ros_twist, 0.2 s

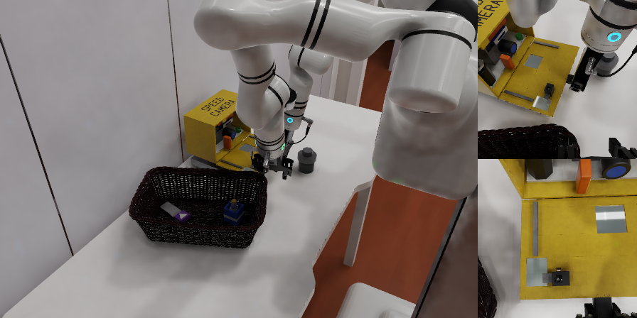R 333 -67 49, 17 -1 -99, -3 -100 0, 20. L 283 64 129, 16 -50 -85, -96 -28 -2, 46. Camera -50 783 731, 42 -70 -58, -86 -51 0

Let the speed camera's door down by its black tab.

right_twist: {linear: {x: -0.005, y: 0.004, z: 0.001}, angular: {x: -0.02, y: 0.01, z: 0.01}}
right_gripper: {position: 0.036}
left_twist: {linear: {x: 0.000, y: 0.000, z: 0.000}, angular: {x: 0.00, y: 0.00, z: 0.00}}
left_gripper: {position: 0.044}
